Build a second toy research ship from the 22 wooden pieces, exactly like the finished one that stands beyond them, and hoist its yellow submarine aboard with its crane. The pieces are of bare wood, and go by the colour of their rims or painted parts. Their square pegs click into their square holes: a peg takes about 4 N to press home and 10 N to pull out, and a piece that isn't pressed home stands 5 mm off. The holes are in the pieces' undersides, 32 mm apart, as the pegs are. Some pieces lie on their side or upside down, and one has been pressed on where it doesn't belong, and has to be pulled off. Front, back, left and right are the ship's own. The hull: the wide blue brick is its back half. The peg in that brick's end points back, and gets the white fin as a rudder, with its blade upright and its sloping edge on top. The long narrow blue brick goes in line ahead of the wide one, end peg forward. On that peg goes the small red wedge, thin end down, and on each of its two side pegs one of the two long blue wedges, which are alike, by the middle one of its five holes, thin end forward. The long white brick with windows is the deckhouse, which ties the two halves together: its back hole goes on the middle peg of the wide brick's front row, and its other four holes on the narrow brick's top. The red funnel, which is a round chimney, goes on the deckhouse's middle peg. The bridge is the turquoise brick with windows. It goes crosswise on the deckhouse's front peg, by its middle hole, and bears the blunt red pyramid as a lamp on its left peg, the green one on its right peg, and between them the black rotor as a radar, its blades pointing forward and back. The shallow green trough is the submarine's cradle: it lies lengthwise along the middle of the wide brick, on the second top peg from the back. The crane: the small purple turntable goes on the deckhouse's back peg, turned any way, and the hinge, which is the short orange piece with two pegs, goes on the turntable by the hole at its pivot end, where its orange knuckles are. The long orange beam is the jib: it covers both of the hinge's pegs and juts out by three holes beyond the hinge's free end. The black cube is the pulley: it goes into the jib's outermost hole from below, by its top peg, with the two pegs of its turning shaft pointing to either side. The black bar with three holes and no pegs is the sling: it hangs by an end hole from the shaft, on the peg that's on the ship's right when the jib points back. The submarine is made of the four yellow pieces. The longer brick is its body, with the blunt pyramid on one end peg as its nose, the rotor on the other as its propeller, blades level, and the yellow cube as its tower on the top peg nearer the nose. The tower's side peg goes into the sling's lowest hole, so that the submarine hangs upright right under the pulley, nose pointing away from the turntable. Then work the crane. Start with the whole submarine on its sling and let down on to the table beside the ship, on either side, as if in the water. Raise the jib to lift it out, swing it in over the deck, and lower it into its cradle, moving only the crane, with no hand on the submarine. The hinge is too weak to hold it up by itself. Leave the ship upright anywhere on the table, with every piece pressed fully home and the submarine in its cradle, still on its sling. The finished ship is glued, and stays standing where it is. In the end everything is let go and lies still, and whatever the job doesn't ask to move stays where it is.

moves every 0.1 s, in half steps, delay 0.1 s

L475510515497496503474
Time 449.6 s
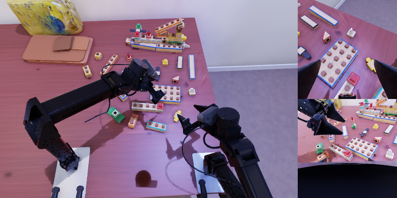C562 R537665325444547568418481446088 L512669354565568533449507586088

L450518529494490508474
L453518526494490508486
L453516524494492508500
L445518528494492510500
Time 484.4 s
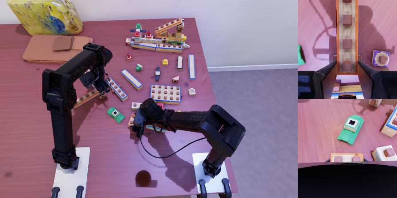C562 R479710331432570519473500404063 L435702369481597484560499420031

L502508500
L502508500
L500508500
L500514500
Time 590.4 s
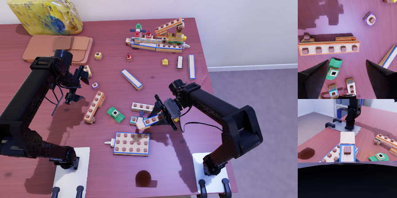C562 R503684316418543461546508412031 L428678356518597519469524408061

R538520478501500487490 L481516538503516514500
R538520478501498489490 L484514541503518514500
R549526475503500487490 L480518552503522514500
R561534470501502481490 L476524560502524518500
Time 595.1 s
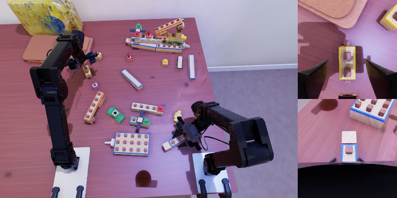C562 R531710304439572467546498411048 L411701407490597523409500459061

R514478513 L497518505
R534458518502500500500 L496536509
R534456510512490489500 L494548510
R527464499519480477500 L494546510
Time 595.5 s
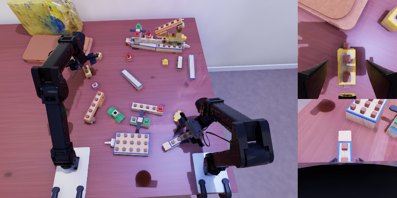C562 R535704308439574470546502411048 L410707408489597523409500459061

R516470500522476472500 L494534508
R511470503523478469500 L495524505
R508480515523480469513 L499512502
R506490525524482471513 L500506500
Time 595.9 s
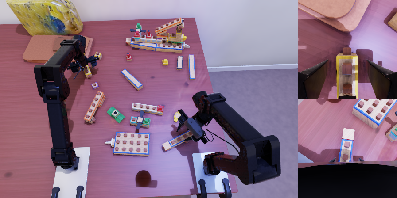C562 R536698309457587475560507421054 L409711410489597523409500459061

R505500536526482471506 L500504498500500500460
R503504545528482470500 L500504498500500498460
R502504549528482470500 L500502498500500498460
R501504551530482472500 L502500500500500498470
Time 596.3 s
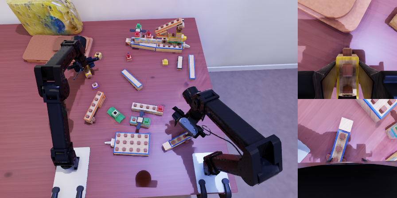C562 R535698316476596486571507430061 L409712410489597523409500458031

R501502551530482472500 L502500500500500500470
R501502551530482472500 L502500500500500500470
R501502551530480472500
R501500553530480472500
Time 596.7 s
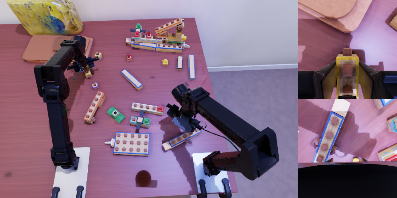C562 R535698324494600501581506442061 L409712410489597523409500458031

R501498537520488482500
R502500532519488485500
R502500532518486483500
R499500535520486482500
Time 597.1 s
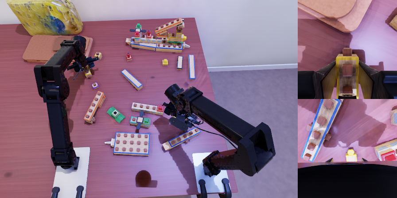C562 R535698330504599513586503449061 L409712410489597523409500458031

R500498525514492488500
R502504516508494492500
R503510514507496494500
R503514514509496494500
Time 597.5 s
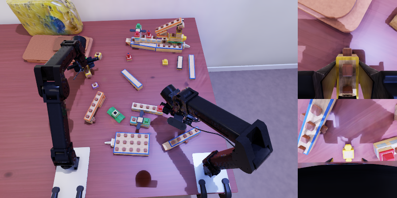C562 R534699333509598519588501453061 L409712410489597523409500458031

R503514514509496494500
R503514514507494494500
R503510512507496494500
R502504508505498495500
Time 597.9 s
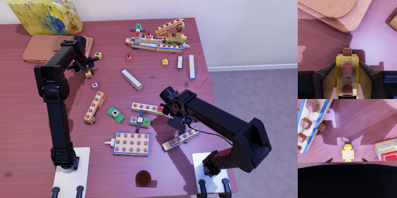C562 R535702334511597522589500455061 L409712410489597523409500458031

R502502508
R501500506
R501500506
R501498506
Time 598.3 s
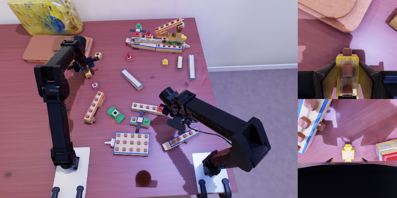C562 R535702334512597523589500455061 L409712410489597523409500458031

R499498504
R499500502
hold
hold
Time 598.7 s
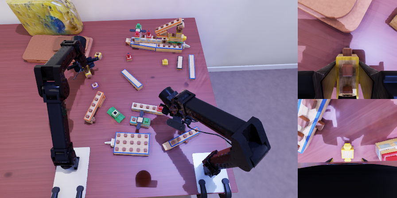C562 R535702335512596523589499455061 L409712410489597523409500458031

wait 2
R503518505
R506532509
R506530507
R502524508
R502522508
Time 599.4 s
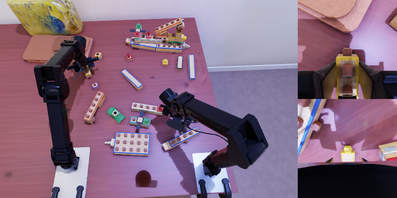C562 R535707336513596524589499455061 L409712410489597523409500458031

R503520505
R503516505
R503512503
R503514503
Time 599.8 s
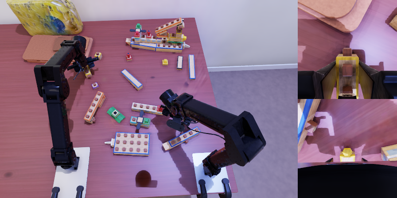C562 R536710337513596524589500455061 L409712410489597523409500458031

R503514503
R503514503
R503508503
R502504501
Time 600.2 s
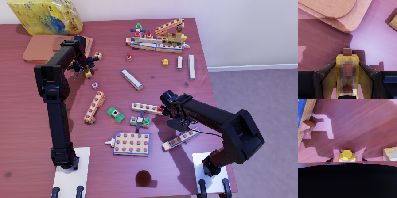C562 R536712338513596524589500455061 L409712410489597523409500458031

R502502500500498500460
R502502500500498500460
R502502500500500500460
R500500500500500502470
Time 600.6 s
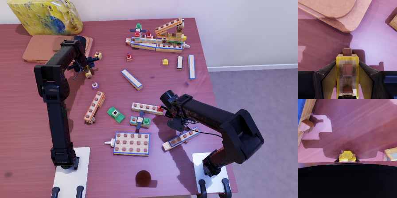C562 R536713338512596524590500455031 L409712410489597523409500458031

R500500500498500500470
R500500500498500500470
hold
hold
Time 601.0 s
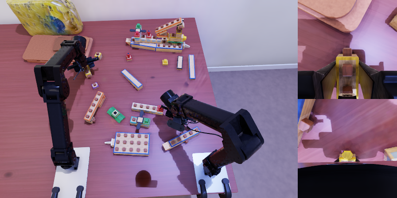C562 R536713338512596524589500455031 L409712410489597523409500458031

hold
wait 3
R500472500 L501472498500502498490
R500444500 L503442497
R489438497489498513490 L519430479503514489490
